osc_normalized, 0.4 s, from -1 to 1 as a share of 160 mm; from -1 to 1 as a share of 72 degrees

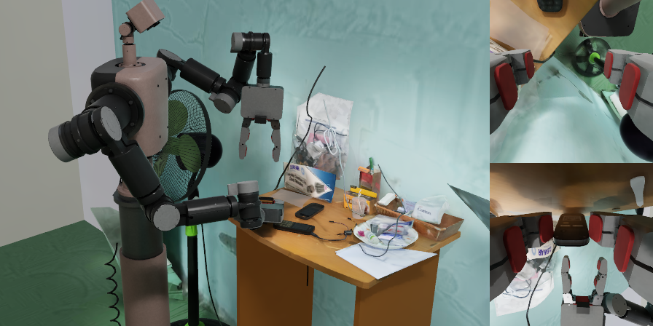R 408 103 32, 3 96 -28, -100 4 3, 46. L 370 280 136, -4 1 -100, -100 4 4, 106. Camera 530 -1713 842, -10 93 -34, 99 11 0

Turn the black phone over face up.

[0.001, -0.001, -0.075, 0.000, 0.000, 0.000, 0.00, 0.000, 0.000, 0.000, 0.000, 0.000, 0.000, -0.99]
